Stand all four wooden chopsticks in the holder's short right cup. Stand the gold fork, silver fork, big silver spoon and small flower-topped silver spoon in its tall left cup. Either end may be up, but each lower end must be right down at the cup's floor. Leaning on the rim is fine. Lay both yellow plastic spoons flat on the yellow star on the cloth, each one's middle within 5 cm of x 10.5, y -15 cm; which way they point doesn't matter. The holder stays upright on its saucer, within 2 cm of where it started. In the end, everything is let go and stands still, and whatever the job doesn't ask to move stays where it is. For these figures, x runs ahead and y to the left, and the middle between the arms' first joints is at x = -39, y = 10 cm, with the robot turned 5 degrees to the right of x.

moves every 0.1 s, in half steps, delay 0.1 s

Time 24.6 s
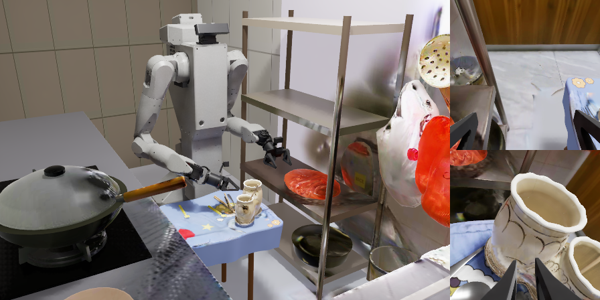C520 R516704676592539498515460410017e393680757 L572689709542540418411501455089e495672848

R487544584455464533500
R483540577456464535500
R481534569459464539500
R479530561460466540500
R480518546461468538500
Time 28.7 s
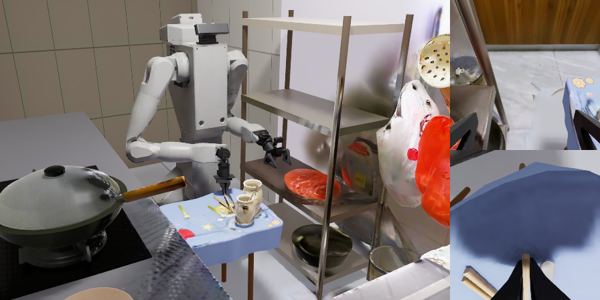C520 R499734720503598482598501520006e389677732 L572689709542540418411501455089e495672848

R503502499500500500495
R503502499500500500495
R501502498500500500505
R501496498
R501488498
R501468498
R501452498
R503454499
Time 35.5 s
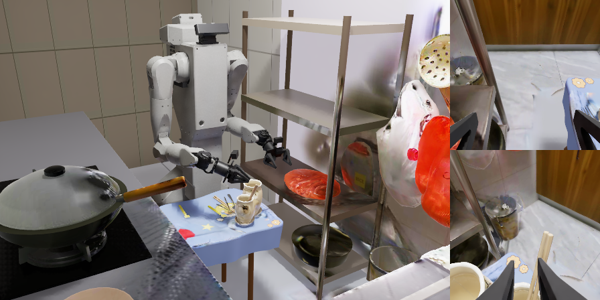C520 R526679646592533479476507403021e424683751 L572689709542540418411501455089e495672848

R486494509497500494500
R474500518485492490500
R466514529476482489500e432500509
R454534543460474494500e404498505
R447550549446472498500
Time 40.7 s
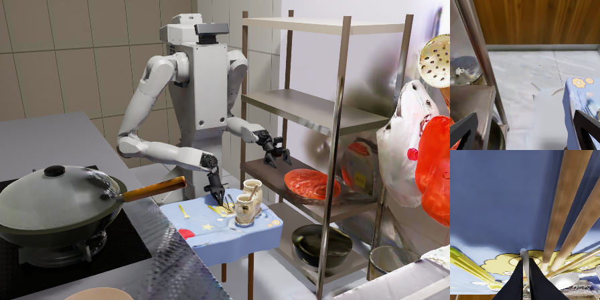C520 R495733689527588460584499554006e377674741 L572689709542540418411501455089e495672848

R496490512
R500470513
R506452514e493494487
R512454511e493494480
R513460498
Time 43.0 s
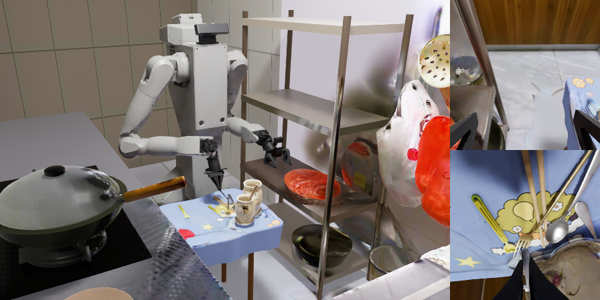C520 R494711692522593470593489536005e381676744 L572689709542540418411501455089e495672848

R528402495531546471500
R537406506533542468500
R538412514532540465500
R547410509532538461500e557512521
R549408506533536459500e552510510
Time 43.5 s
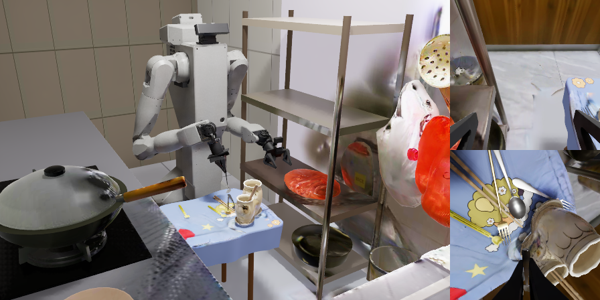C520 R502687692539591486591459491005e397681752 L572689709542540418411501455089e495672848

R551412502534532462500
R552410496536534463500
R562412504542530464500e579508501
R561414501545530467500e569504482
R553424478545532474500
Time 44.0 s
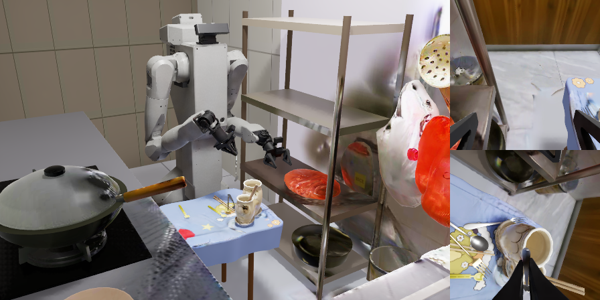C520 R515665693565576500565444448005e414683756 L572689709542540418411501455089e495672848

R549430467548534478500
R562442470553532481500e576496459
R564448462553532485500e558492438
R549472438546532495500
R544484431547534498500
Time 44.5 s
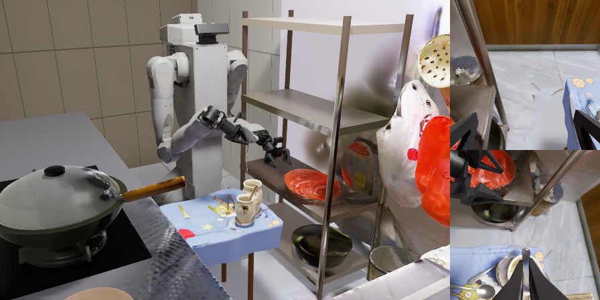C520 R527650684578562508536468412005e431682747 L572689709542540418411501455089e495672848

R548498444547532498500e538490455
R544506447543530500500e514490444
R519542447530524507500
R512566452524520506500
R510590490515508501500e484506525
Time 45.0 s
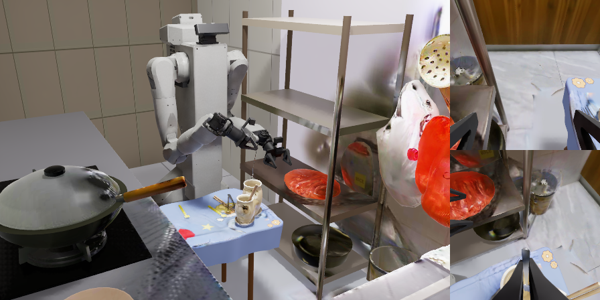C520 R536653668580560507509501400005e439680739 L572689709542540418411501455089e495672848

R506604510506500501500e464510533
R489620512
R485620503
R492608507
R499596511e468506517
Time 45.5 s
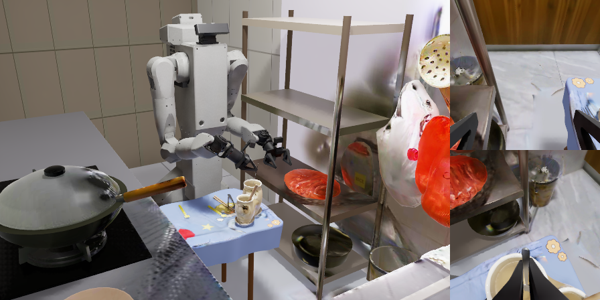C520 R536679668579560508507504400005e434682747 L572689709542540418411501455089e495672848

R500568509e467504503
R494548503
R494522499
R499506502
hold
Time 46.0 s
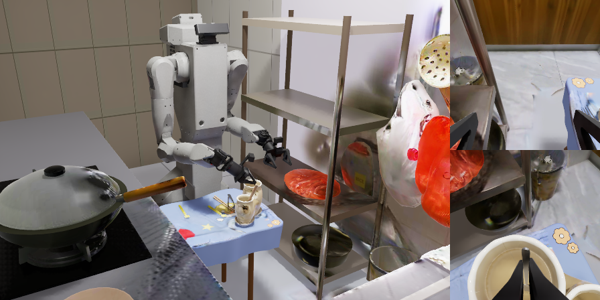C520 R535693669579561509507506400005e430682750 L572689709542540418411501455089e495672848

hold
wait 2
R502500501501500498514
R500500500500500500512
R502500501500500500507
hold
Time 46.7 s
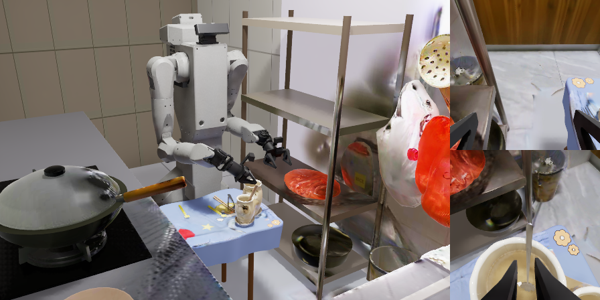C520 R535692669579560510508506400016e430682750 L572689709542540418411501455089e495672848

hold
hold
R492494502498498499500
R486486506497498496500
R481488524483486498500
R476496541473472499500e427504484
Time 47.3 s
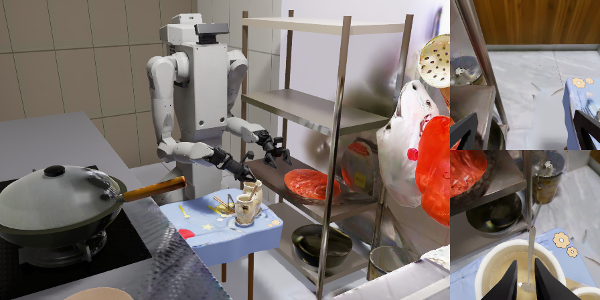C520 R535690670580559509510503400016e428682750 L572689709542540418411501455089e495672848

R474514565461460504500e405502478
R471526575453454507500
R465542574449454511500
R465552570450454512500
R458562557450454516500
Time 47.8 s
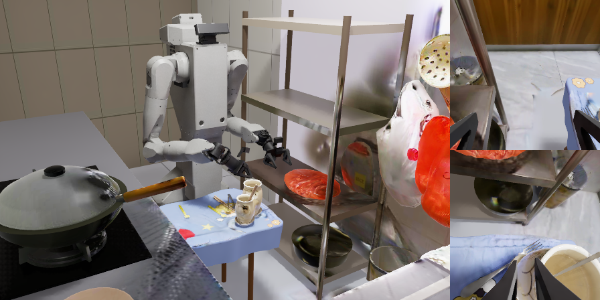C520 R530694688573566515546468417016e409682746 L572689709542540418411501455089e495672848

R451568544451456519500
R443568531454458527500
R439568524455458533500
R440560511460460537500
R438554501466462543500
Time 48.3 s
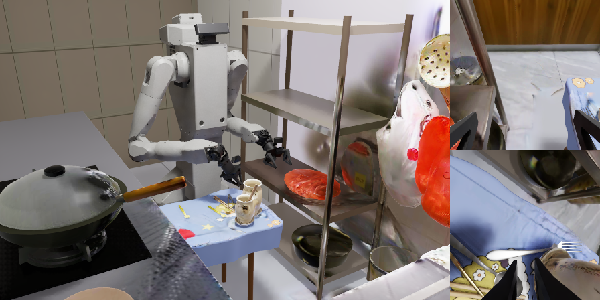C520 R518712700550586510581457459016e393679737 L572689709542540418411501455089e495672848

R442548494472462548500
R447544490474464552500
R460538485483470545500
R474532489489476537500e528488435
R488524489495486522500e519488447
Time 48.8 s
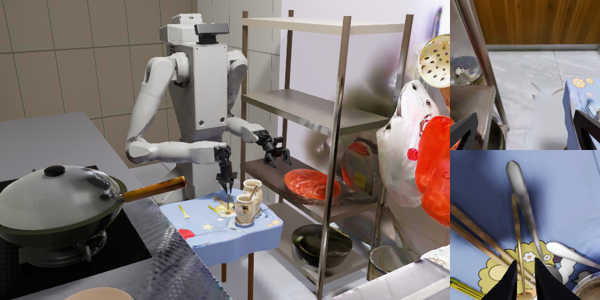C520 R504724702508600500600492495016e393676724 L572689709542540418411501455089e495672848

R497516485498494512500
R493508483
R496506495
hold
hold
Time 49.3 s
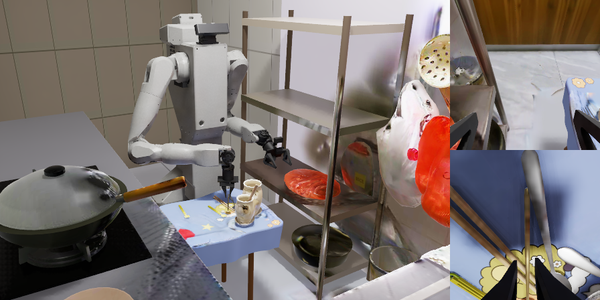C520 R503727700500600499600500499016e396674718 L572689709542540418411501455089e495672848

hold
R499508502
R502514505
R501530507
R501544507500498500500e498494487
R499540506e496492482
R498526499
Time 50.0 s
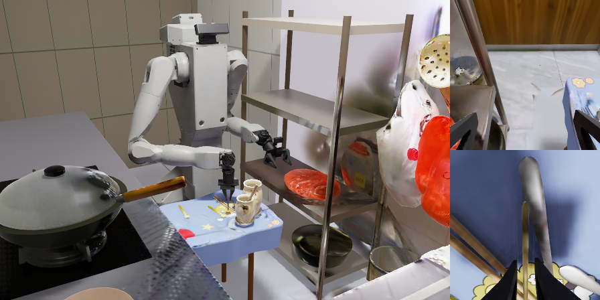C520 R504733703500600500600500501016e397675718 L572689709542540418411501455089e495672848

R499508486
R498508487
R498508487498502499495
R498506487498502499495
R498506487498502499492
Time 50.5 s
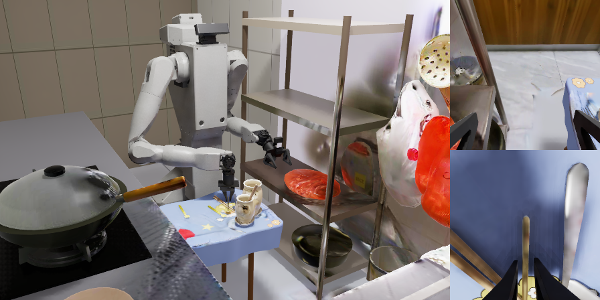C520 R504734704500600501600500501014e397674717 L572689709542540418411501455089e495672848

R499508488496502498494
R501508489496502498495
R504506488496502498495
R502504488496500498495
R501506489496500498495
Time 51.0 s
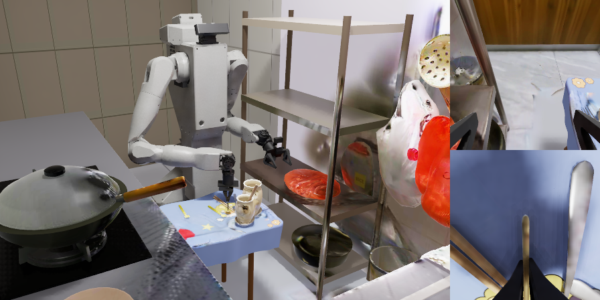C520 R503734704499600501600501501005e396674716 L572689709542540418411501455089e495672848

R503498490496502498505
R503490490
R499472493e494488474
R499456493e492484464
R500458487
R502470488
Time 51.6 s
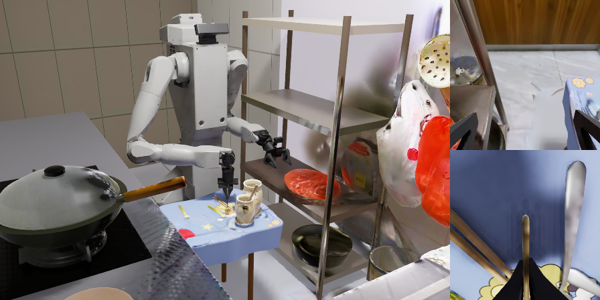C520 R503729703499600500600501500005e396672713 L572689709542540418411501455089e495672848

R500486496
Re496494486
Re496494486
R498498495
R501498494
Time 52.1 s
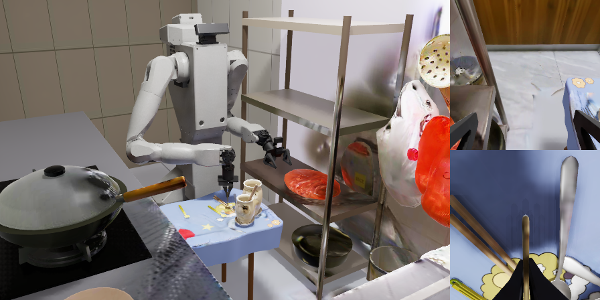C520 R503727702499600500600501500005e396671711 L572689709542540418411501455089e495672848

R500498496
hold
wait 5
R500488500
R503474499498502499500
R514448494498518490500
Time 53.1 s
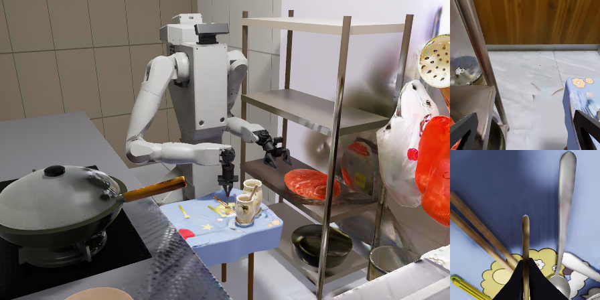C520 R503725702499600499600501499005e395671710 L572689709542540418411501455089e495672848

R524428490500534484500e497490480
R535412489502544476500e499490481
R543406482503548472500
R551406477501548464500
R553412490503544461500
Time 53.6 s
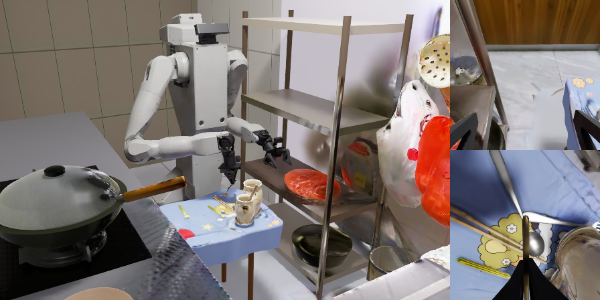C520 R511705696518598495591481464005e395670708 L572689709542540418411501455089e495672848

R553420499504536454500e493512530
R555422495503532447500e489514542
R552420487504528446500
R553424485505524444500
R558428502511516442500
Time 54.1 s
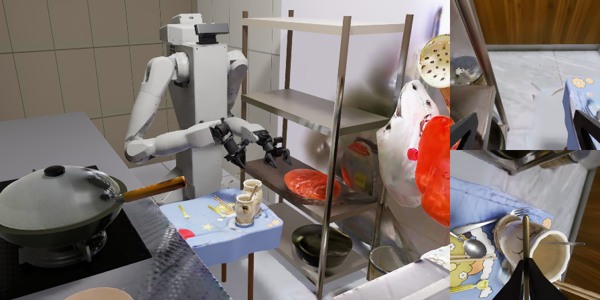C520 R526682688558580483558445440005e394674718 L572689709542540418411501455089e495672848

R558426506513512441500
R550424504518510441500
R545418501521510441500
R533418502529508443500
R525418500535506444500
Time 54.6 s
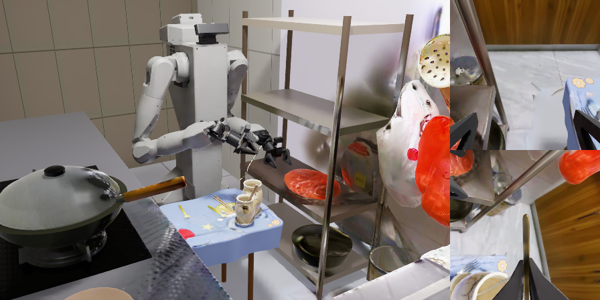C520 R538660686589542482517433427005e400680739 L572689709542540418411501455089e495672848

R510426485544510448500
R501436478551512455500
R495458463555516466500
R493476453557518474500
R496502444556518485500
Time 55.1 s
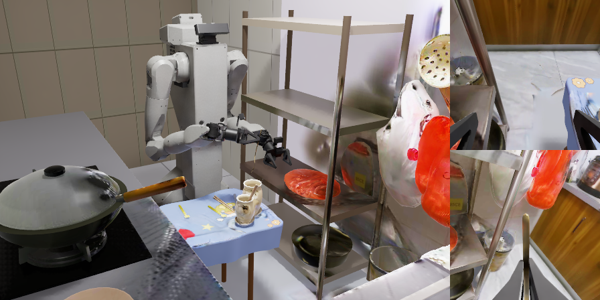C520 R539643679598511481486467407005e413683757 L572689709542540418411501455089e495672848

R502518437554518493500e558498511
R508554459535510498500e518500496
R507578479516502500500
R496606491508500502500
R489620503505500503500
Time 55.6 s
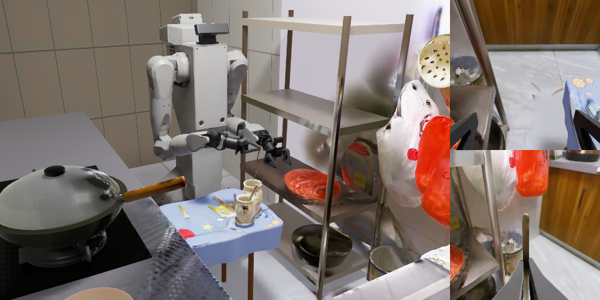C520 R539653668596513475475498403005e422683761 L572689709542540418411501455089e495672848

R488616509e450500512
R489610508e452500504
R488592505
R493570505
R497546505
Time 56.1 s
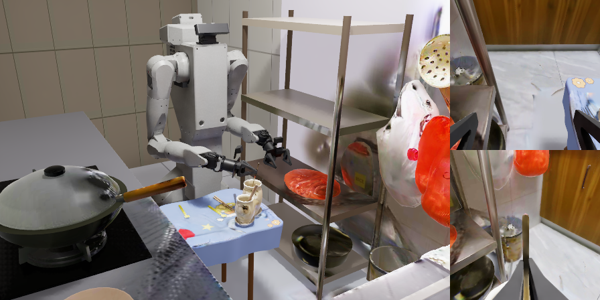C520 R536680668596515475475499403005e414683764 L572689709542540418411501455089e495672848

R497534505
R498520504
R500510504
R500504504
R501504503
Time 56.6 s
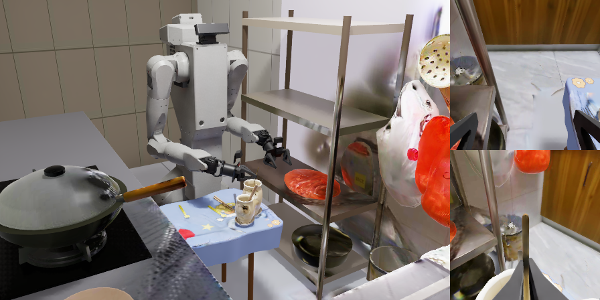C520 R536684668596515475475499403005e413682765 L572689709542540418411501455089e495672848

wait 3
R499500502500500500523
R500500500500500500523
R500500500500500500515
hold
hold
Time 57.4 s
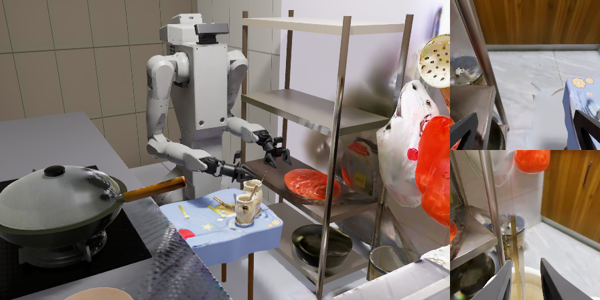C520 R536685669596515475475500403026e413682765 L572689709542540418411501455089e495672848

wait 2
R493498505
R488496509498502499500
R489502526482492504500
R492506536467480512500
R500520547453470520500
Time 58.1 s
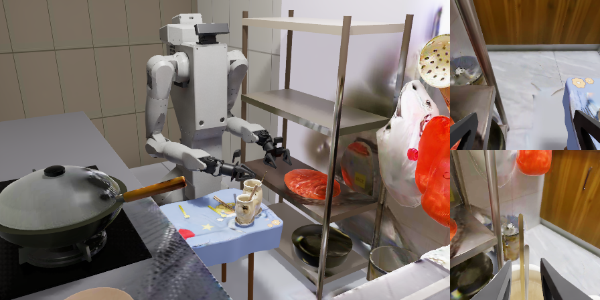C520 R535685672596514477478492403026e410682765 L572689709542540418411501455089e495672848

R506524548447466524500
R510526549444464524500
R510526541444466524500
R504530534445466527500
R504530531445466530500
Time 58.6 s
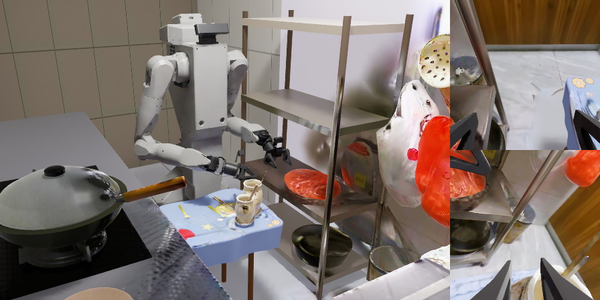C520 R537692686596529497513447416026e397681751 L572689709542540418411501455089e495672848

R499528522447466531500
R496526516447466531500
R491528509446464532500
R490528506448464533500
R487528500450464534500
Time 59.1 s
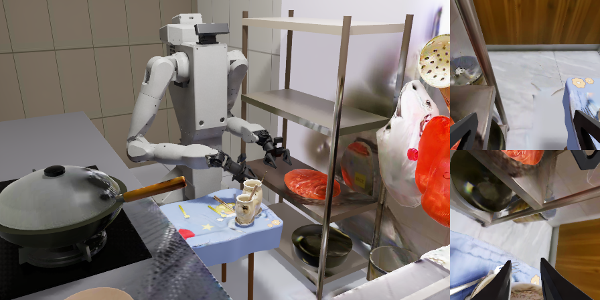C520 R537701694582556507554427459026e392677732 L572689709542540418411501455089e495672848

R486526497451464533500
R481526492452460534500
R481526490454460534500
R480526482457458534500
R480526482459456535500
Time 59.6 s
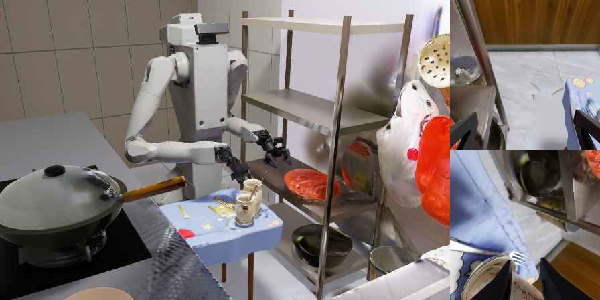C520 R532710697558581504580442513026e394672715 L572689709542540418411501455089e495672848

R477528479460454533500
R477528479462452532500
R477530476465452531500
R477530474466450529500
R481526476472454523500
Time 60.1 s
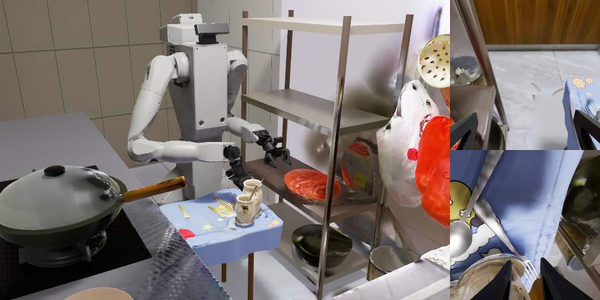C520 R526719695531595495575479563026e400667700 L572689709542540418411501455089e495672848

R485522478475460516500e514460435
R488518480482470513500e510456435
R490514476484474509500e513458439
R497506471489486503500
R501504478495496502500
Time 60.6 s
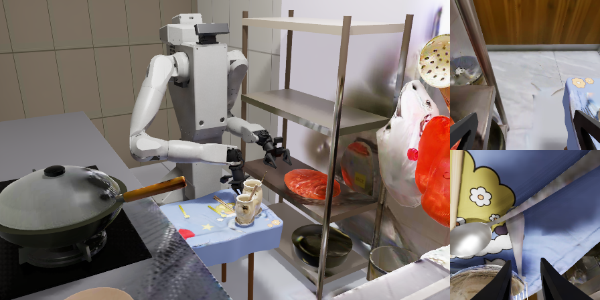C520 R522725694522597487554499584026e403660689 L572689709542540418411501455089e495672848

R498506490e505482478
R497506501e503484481
R500498496
R504492484
R501496489
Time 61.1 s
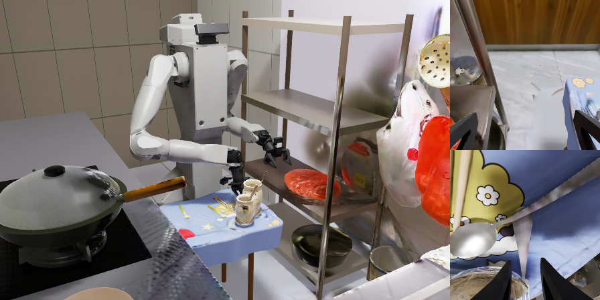C520 R522726692521597487553500585026e404657685 L572689709542540418411501455089e495672848

hold
hold
hold
R501508503
R502516505
R502530505e510488485
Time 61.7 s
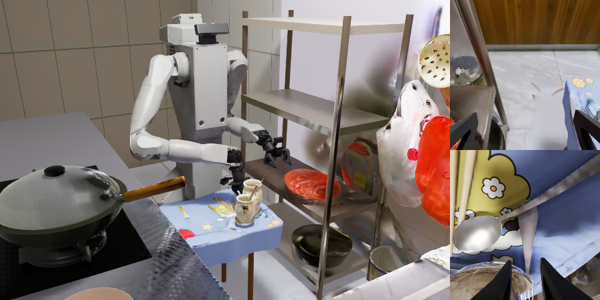C520 R522726691521597486553501585026e404656685 L572689709542540418411501455089e495672848

R501542503e514486483
R505532496
R510514490
R506506497
R504504500e506494492
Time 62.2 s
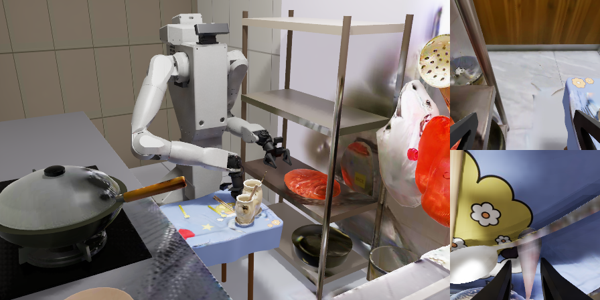C520 R521734692520597486553501585026e406655683 L572689709542540418411501455089e495672848

R504504500501500498495e506494492
R505502498501500498495
R501502498500500500490
R502502501500500500490
R499502502500500500490
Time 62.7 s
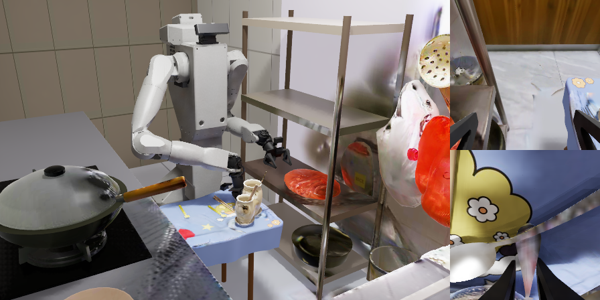C520 R522734692522597487553500585017e407654682 L572689709542540418411501455089e495672848

R500502500500500500493
R500502500500500500495
R500500500500500500495
R503500504500500500505
R506498510
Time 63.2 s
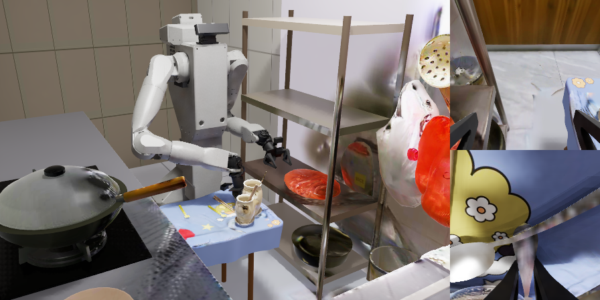C520 R522734692522597487553500585014e407654682 L572689709542540418411501455089e495672848

R511498517
R516496525e522498493
R515486522e517490489
R513476523
R509462509
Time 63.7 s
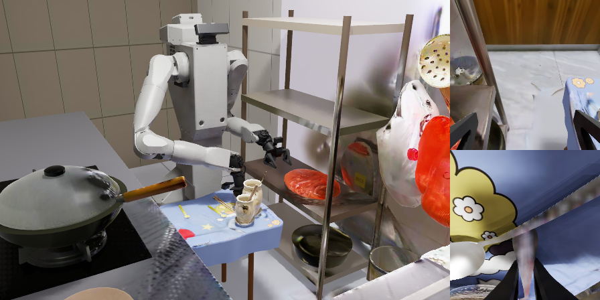C520 R523733694520597486553501585014e409654681 L572689709542540418411501455089e495672848

R504456505
R507462499
R504474493
R499486497e503486486
R498494499e502488488
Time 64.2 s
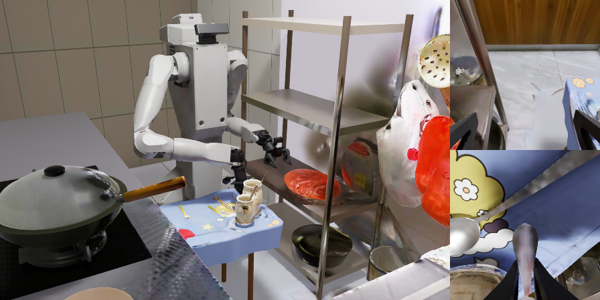C520 R525727696521597486553500585014e409653680 L572689709542540418411501455089e495672848

R500492496
R504492497
R503494499
R503494499
R503496499
hold
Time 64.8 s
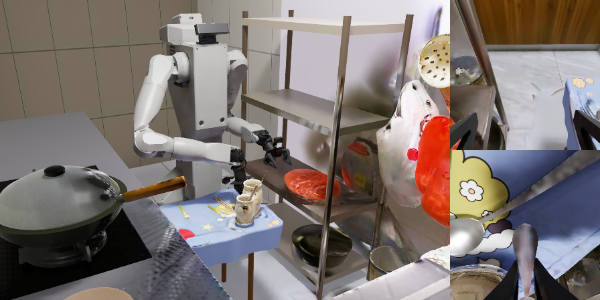C520 R524727695521597486553501585014e410651678 L572689709542540418411501455089e495672848

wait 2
R502486501
R502472501502500501500
R512442507511508501500
R522422510518518501500
R540406519530530495500
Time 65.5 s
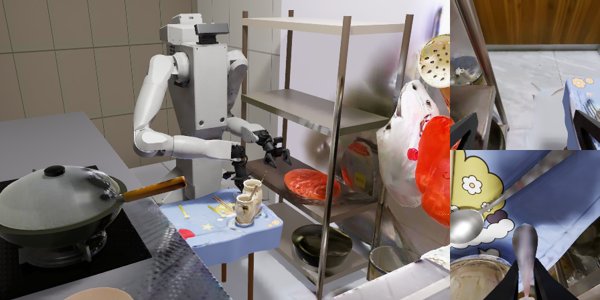C520 R525719696519598491557496582014e410650677 L572689709542540418411501455089e495672848

R547404527537538495500e528496495
R549408531541538490500
R548412528543534487500
R537420520549536485500
R528428520551536486500
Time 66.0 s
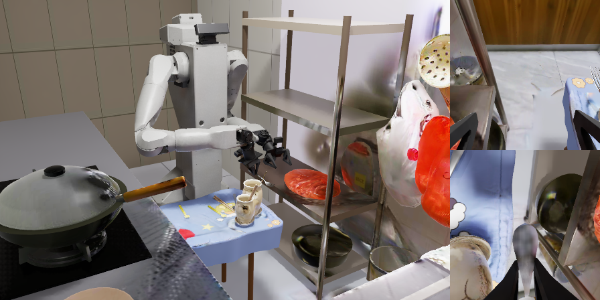C520 R537693701529594519578465552014e414650677 L572689709542540418411501455089e495672848

R517436516552536487500
R512436516551536489500
R508438511552540492500
R509438509552542492500e469534540
R507442504550544495500e471538546
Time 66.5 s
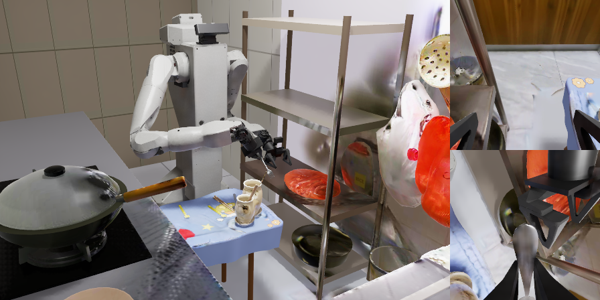C520 R543673703552573544582442500014e409654681 L572689709542540418411501455089e495672848

R505450503549544497500
R508452498548546496500
R508454489547550498500
R506462476543552500500
R503468470541552499500
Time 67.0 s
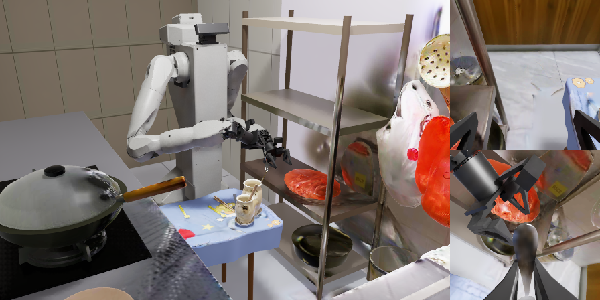C520 R546658698575551541565452442014e403662692 L572689709542540418411501455089e495672848

R499476463539552498500
R495484459538550498500
R491492454535550498500
R490496451533550497500
R486504454530550495500
